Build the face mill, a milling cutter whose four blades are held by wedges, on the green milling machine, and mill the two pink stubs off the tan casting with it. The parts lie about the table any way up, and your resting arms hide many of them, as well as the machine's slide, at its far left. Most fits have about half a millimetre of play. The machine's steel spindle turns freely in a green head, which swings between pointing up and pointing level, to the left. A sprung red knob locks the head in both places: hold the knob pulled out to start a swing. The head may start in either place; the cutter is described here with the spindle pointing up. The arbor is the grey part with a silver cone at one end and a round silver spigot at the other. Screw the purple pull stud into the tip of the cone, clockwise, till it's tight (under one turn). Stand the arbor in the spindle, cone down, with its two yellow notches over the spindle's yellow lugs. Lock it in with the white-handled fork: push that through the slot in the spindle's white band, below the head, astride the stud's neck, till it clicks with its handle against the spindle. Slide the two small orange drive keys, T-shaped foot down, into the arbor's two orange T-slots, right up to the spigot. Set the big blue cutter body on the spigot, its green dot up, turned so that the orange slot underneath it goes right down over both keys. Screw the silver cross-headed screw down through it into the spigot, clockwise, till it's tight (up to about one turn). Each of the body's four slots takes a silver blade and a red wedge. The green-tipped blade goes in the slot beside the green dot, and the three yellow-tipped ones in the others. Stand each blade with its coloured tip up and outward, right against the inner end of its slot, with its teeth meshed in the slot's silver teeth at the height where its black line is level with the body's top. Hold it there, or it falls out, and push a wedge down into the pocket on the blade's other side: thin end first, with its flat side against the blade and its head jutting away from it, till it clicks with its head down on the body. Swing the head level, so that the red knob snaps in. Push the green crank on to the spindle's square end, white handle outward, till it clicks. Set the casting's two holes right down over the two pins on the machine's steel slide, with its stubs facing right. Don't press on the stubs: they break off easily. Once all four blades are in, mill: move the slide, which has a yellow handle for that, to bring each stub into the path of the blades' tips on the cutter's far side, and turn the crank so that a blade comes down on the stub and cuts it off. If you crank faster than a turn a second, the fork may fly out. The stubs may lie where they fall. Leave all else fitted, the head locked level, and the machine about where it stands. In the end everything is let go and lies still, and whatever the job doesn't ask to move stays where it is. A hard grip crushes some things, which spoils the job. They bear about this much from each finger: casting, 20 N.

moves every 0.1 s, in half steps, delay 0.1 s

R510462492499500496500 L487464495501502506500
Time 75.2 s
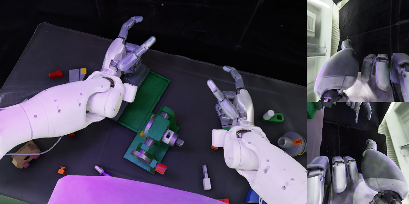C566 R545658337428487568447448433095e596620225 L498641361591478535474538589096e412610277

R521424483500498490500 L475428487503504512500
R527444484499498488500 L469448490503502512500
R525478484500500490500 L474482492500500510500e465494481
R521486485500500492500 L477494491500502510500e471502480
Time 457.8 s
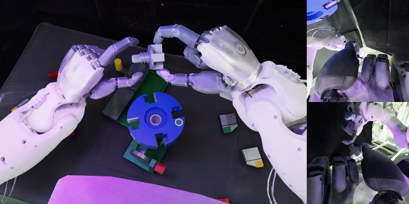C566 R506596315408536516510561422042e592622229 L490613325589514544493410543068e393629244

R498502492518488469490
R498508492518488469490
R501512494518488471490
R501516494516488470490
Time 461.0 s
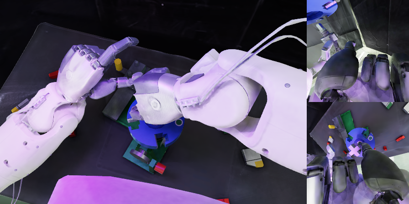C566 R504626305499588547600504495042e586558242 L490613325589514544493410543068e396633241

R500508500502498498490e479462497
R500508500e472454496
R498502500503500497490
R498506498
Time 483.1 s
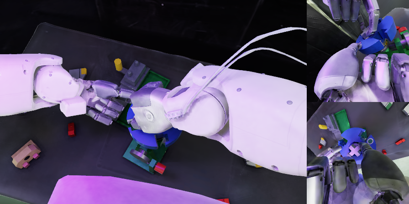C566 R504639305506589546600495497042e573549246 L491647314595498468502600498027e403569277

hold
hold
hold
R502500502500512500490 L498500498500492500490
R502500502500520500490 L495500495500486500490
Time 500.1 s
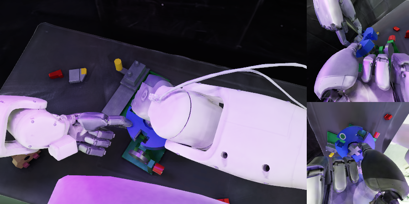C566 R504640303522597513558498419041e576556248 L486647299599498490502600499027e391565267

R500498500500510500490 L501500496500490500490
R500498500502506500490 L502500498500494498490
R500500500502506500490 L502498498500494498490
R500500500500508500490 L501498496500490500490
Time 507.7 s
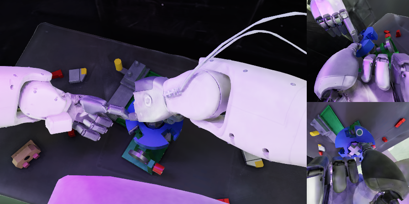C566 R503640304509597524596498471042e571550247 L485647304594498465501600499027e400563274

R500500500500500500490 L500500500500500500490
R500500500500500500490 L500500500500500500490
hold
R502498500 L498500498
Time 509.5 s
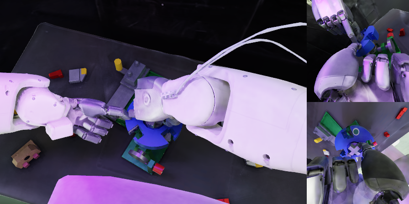C566 R503640304513597522590498457042e572549247 L485647303596499472501600500027e398563272

L502500502
hold
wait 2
L502500500502498500522
L502500500502498500522
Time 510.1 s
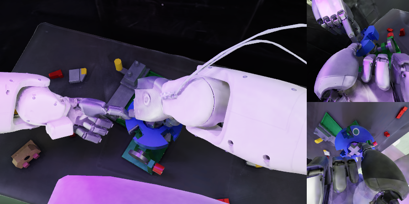C566 R503640304513597522590498456042e572549247 L485647304596499472501600500027e398563272

L502500500500498500517
hold
hold
hold
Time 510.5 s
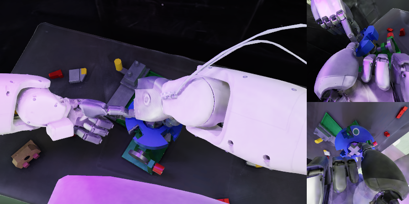C566 R503640304513597522590498455042e572549247 L485647303596499472501600500043e398563272

hold
R500498500500500500521 L489498507
R500496500500500500521 L477498509
R500496500500500500518 L473502506
R500496500 L475502506
L475500508
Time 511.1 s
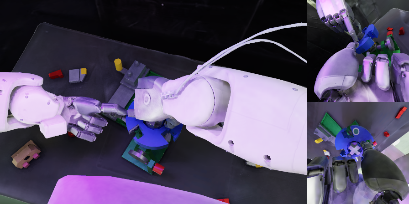C566 R504640304513597522590498456057e572549246 L481647305596498472502600500044e396563271

R498496500 L477500507
L484502503
R498490500 L494502499
R500484500
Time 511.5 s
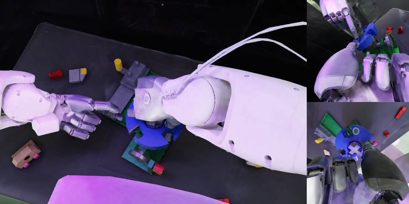C566 R503639304513597522590498455057e572548246 L477647306596498473502600500044e394563269

R500484500
R498486500
R498486500
R498488500
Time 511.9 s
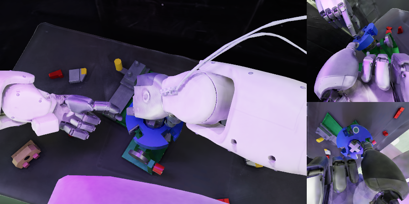C566 R503636304513597522590498456057e572547245 L477647306596498473502600500044e394563269

R498490500
R500490500
R500490500
R498492500
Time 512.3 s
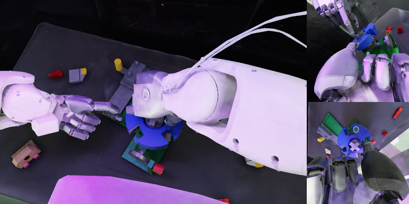C566 R503634303513597522590498456057e573546244 L477647306596499473501600500044e394563269

R498494500
R500492500
R500492500
R498492500
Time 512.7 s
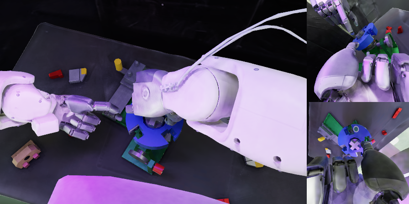C566 R503632303513597522590498455057e573545243 L477647306596499473501600500044e394563269

R498492500
R500494500
R500494500
R498492500
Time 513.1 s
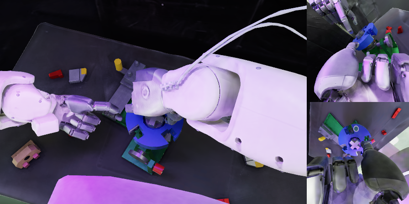C566 R503631303513597522590498455057e573545243 L477647306596499473501600500044e394563269

R498492500
R500494500
hold
hold
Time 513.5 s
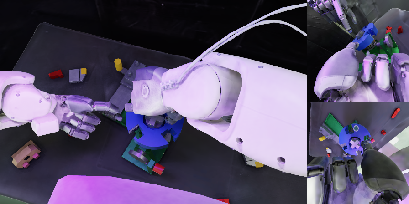C566 R503629303513597522590498455057e573544242 L477647306596499473501600500044e394563269

hold
hold
R498504490499498504460
R497510478499498506460
R497512476499498506469
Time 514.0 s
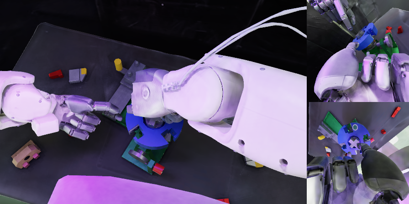C566 R503630301511597522590500456025e574545242 L477647306596499473501600500044e394563269

R497512478498498509484
R497512478498500509500
R498510480499500506500
R498508484499498506500
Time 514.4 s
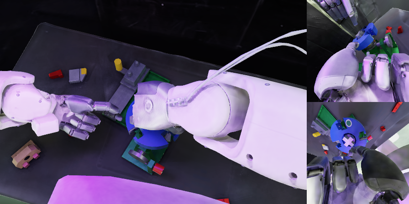C566 R502633296505598521590504457000e577546241 L477647306596499473501600500044e394563269

R499506488
R500508492
R500512492498500502500
R498512492
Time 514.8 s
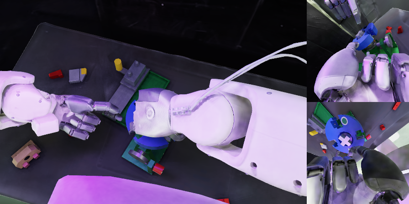C566 R502634294503598520590506458000e579547240 L477647306596499473501600500044e394563269

R499512494501500504500
R499510494
R501508494498498502500
R499508494
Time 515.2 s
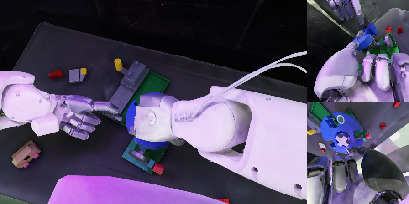C566 R502636292501598520590508458000e580548241 L477647306596499473501600500044e394563269

R499508496
R499508496
R499506496500500502500
R499506496
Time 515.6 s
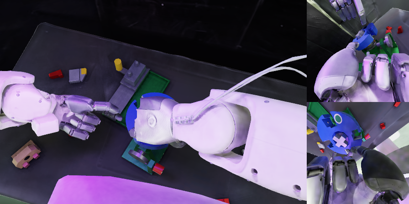C566 R502638291500598519590508458000e580549241 L477647306596499473501600500044e394563269

R499506496
R499506496
R501506496500500502500
R499506496
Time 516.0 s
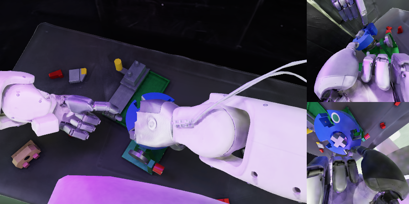C566 R501639290499598519590509458000e581549241 L477647306596499473501600500044e394563269

R500506498498500502500
R499506496
R499506496
R500504498
